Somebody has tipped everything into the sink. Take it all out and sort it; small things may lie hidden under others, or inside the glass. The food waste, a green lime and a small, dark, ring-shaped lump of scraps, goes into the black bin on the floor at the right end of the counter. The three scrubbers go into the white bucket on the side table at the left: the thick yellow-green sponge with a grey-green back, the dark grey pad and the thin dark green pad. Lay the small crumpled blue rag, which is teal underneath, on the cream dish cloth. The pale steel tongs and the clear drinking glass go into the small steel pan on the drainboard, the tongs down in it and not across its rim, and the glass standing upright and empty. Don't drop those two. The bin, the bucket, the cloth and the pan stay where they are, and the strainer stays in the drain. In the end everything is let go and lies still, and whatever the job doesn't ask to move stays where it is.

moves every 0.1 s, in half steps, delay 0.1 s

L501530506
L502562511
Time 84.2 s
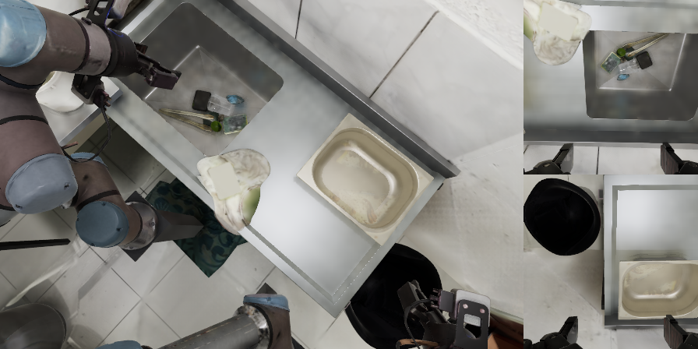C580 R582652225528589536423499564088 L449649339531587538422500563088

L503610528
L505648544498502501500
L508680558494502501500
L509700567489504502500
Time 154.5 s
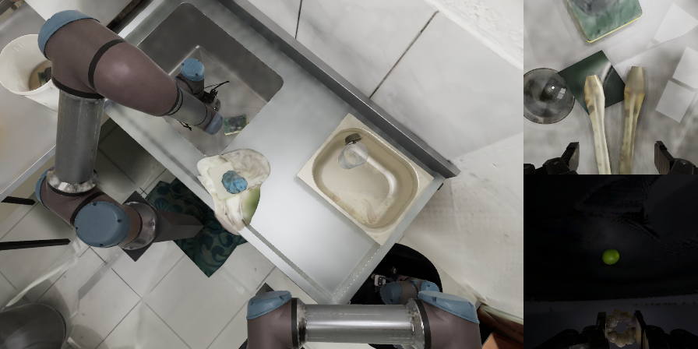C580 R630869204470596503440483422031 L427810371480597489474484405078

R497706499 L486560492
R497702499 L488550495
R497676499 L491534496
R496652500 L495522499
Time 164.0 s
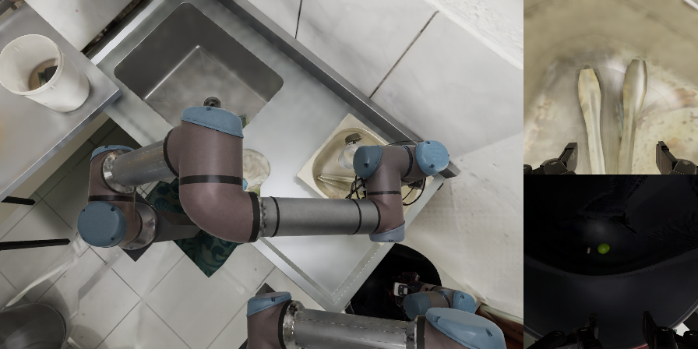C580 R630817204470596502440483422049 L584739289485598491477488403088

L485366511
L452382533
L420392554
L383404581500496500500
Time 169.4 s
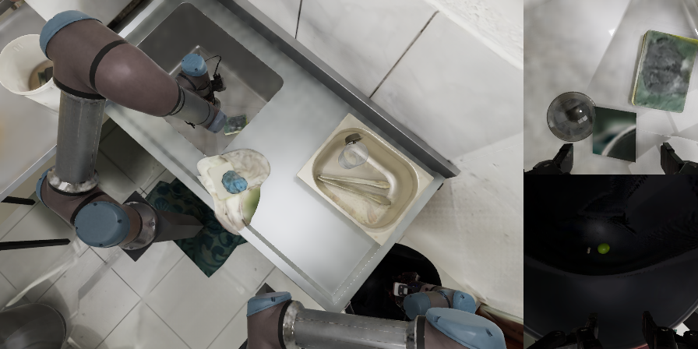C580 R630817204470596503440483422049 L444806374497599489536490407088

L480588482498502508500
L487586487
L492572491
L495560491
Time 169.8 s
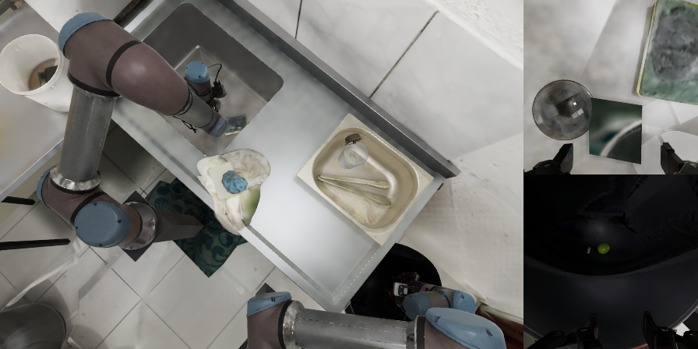C580 R630817204470596503440483422049 L441816371494599488535491407088

L499542494
L500526496
L501514497
L502508499
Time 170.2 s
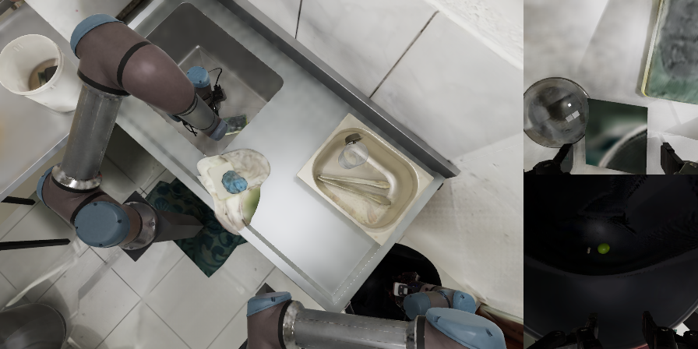C580 R630817204470596503440483422049 L441821371494599488535491407088

L500504500
hold
hold
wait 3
L500500500500500500460
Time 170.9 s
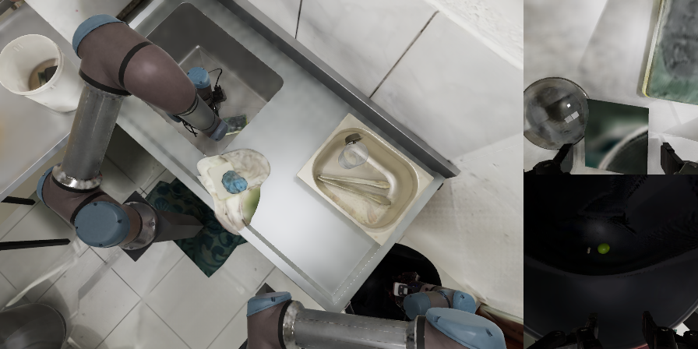C580 R630817204470596503440483422049 L441821371494599488535491407088

L500500500500500500460
L500500500500500500460
hold
L500500500500500500460
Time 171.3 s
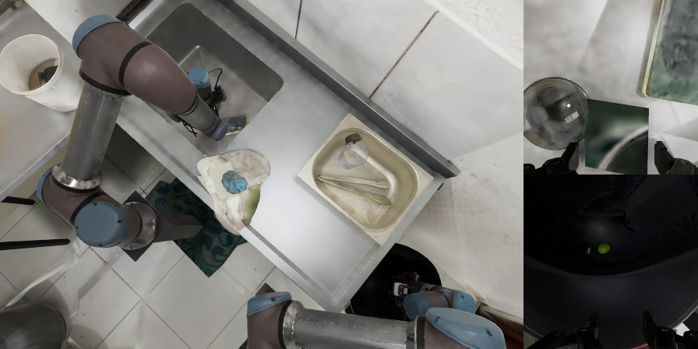C580 R630817204470596503440483422049 L441821371494599488535491407065

L500500500500500500460
L500500500500500500460
L500500500500500500460
hold
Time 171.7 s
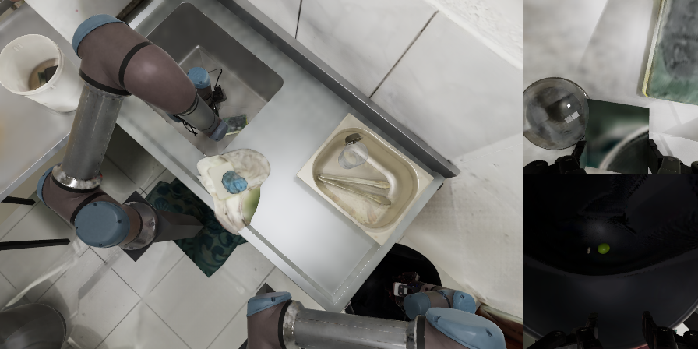C580 R630817204470596503440483422049 L441821371494599488535491407063

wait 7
L501474502
L501448502
L495400503
L491360505500502500490
L471326506498508501490
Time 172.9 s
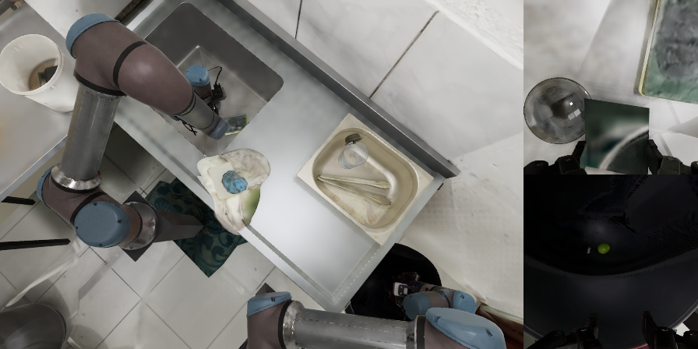C580 R630817204471596503440483422049 L441814371494599488535491407063

L452304505498514501490
L432294503498524501490
L418288502498532501490
L405290500498540501490
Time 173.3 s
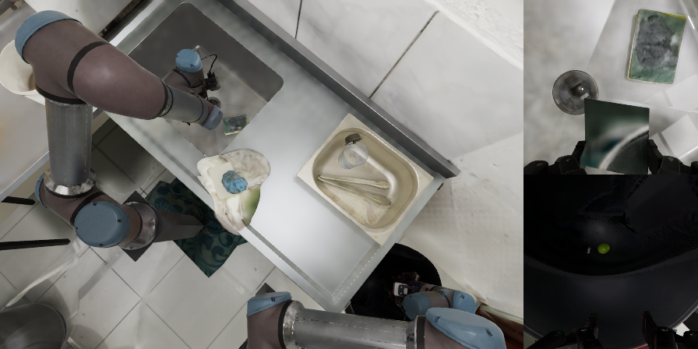C580 R630817204471596503440483422049 L435791372492599488529490405063

L398290500499546498490
L391294499501554497490
L385296498502560496490
L379298499504566495490
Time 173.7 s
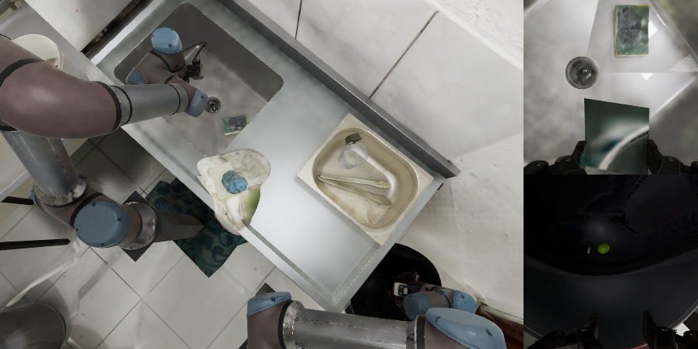C580 R630817204471596503440483422049 L423766373491599489509490401063

L376300498506570494490
L372304499509572495490
L367306499512574493490
L364308501514576492490
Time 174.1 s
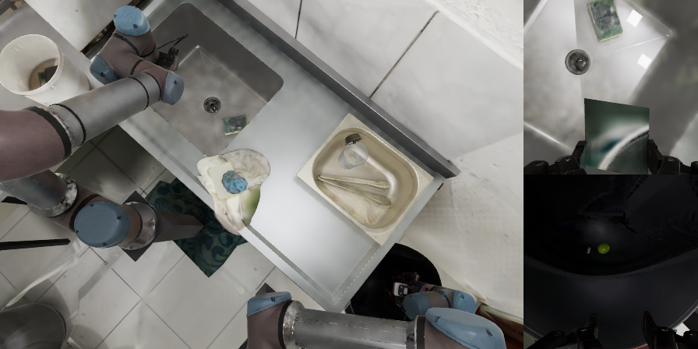C580 R630817204471596503440483422049 L408742373491599495480493402063

L360312499516578491490
L356316499517578490490
L351320499517578490490
L346326498519574489490
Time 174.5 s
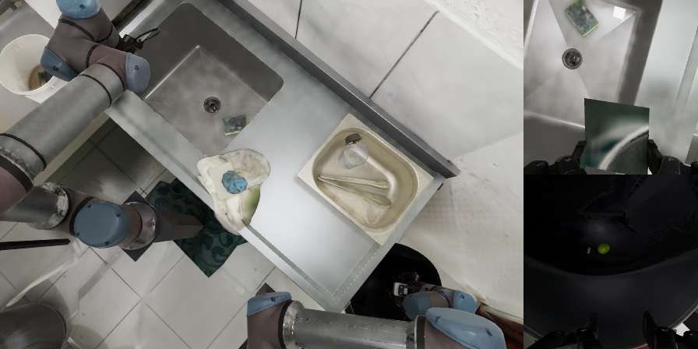C580 R630817204471596503440483422049 L391720373495600504449501414063

L338330497520572491490
L329342496520566491490
L321350496521562492490
L311378495519554493490
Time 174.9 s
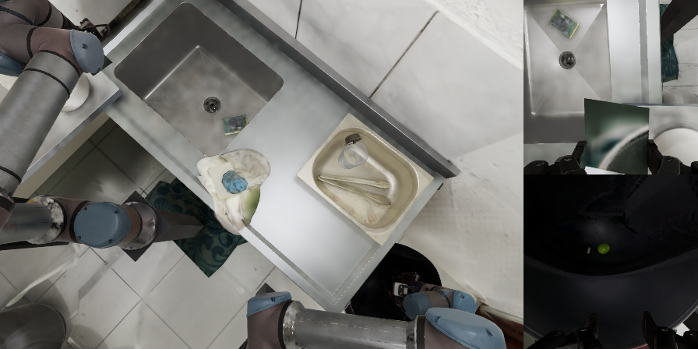C580 R630817204471596503440483422049 L372700374502599512427509433063

L304402494518548494490
L315456493514540496490
L327502493512532497490
L360550491508522498490
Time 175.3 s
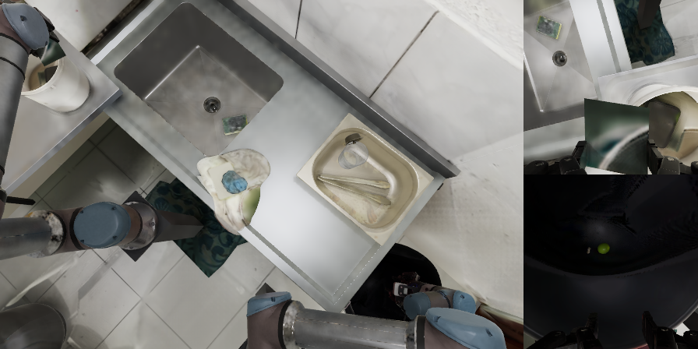C580 R630817204471596503440483422049 L349690373507598518416515449063

L391584492506516499490
L429606493504510500490
L458618495502506499490
L479626496
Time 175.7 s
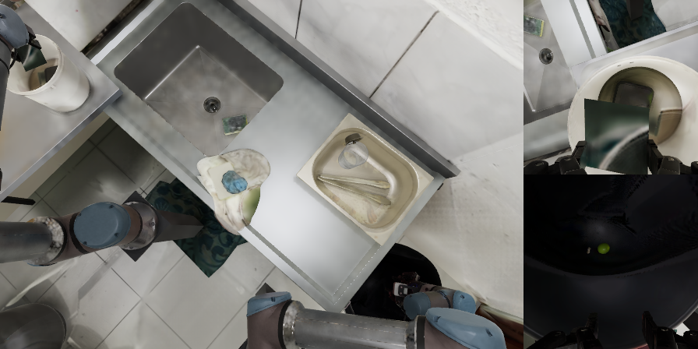C580 R630817204471596503440483422049 L337700373508598520413517455063

L489630497
L495616496
L498602497
L498580497
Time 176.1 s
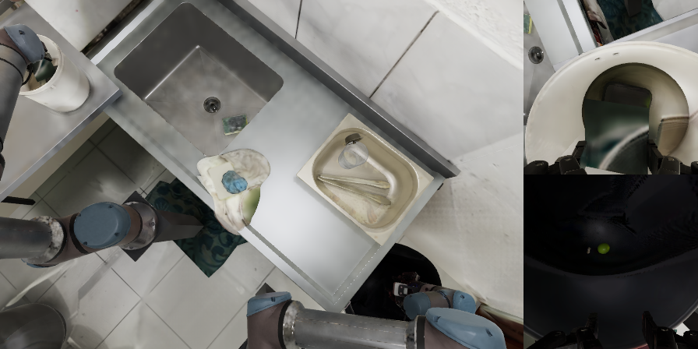C580 R630817204471596503440483422049 L336715373509598520412517455063

L501562497
L501540497
L501526497
L499514498
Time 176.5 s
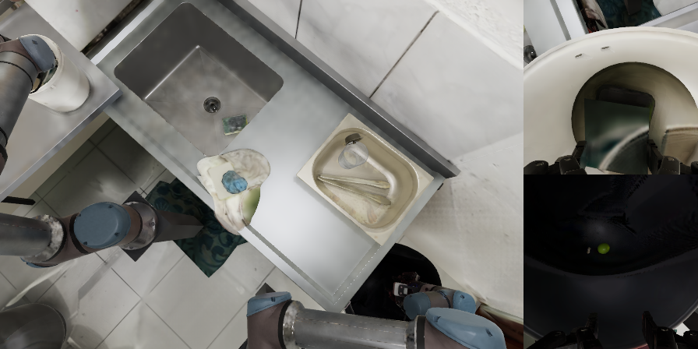C580 R630817204471596503440483422049 L335722372509598520412517455063

L499508498
hold
hold
hold
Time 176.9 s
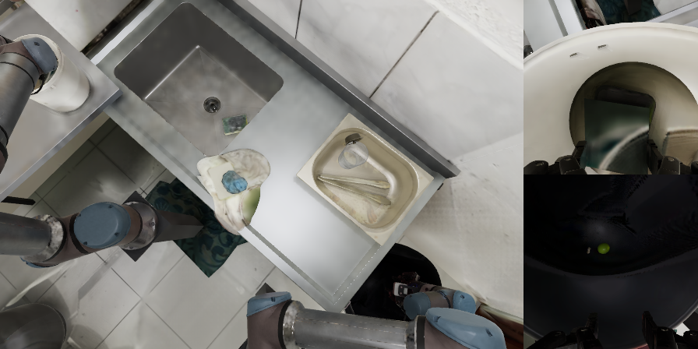C580 R630817204471596503440483422049 L335723372509598520412517455063

L502500499500500500514
L500498500500500500514
L500498500500500500514
L500498500500500500514
